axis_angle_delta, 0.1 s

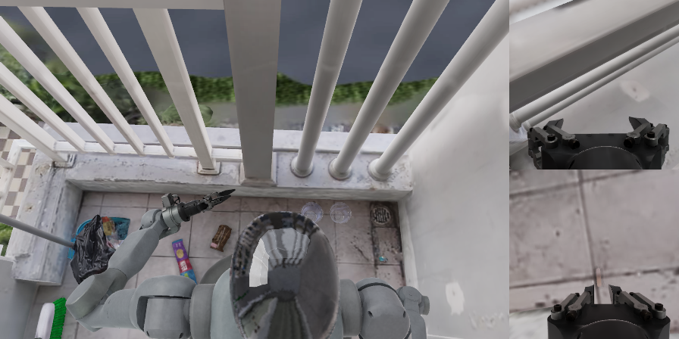R -9 -449 48, -12 -4 -99, 98 -16 -11, 21. L 368 128 396, 29 -92 26, -50 9 86, 96. Camera -4 30 1555, 37 2 -93, 1 -100 -1

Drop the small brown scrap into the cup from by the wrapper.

right position: -0.1 0.4 -0.6; rotation: 0.89 -0.05 -0.45 0.5; gripper: 2.1
left position: 0.0 0.0 0.0
